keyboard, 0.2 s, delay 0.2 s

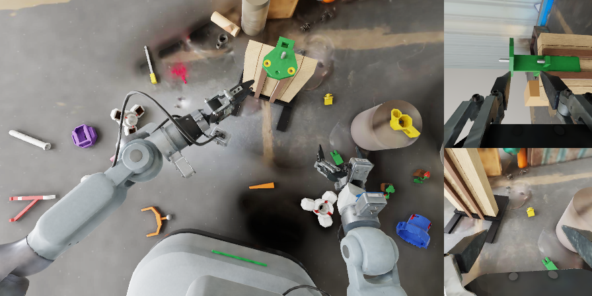R 292 747 56, 5 61 79, 100 0 -6, 101. L 33 581 178, 82 8 57, -2 99 -10, 42. Camera 967, -5 100 7, 100 5 0

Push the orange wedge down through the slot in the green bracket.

L> d4 f21 s20 k5 q3 j1 z4
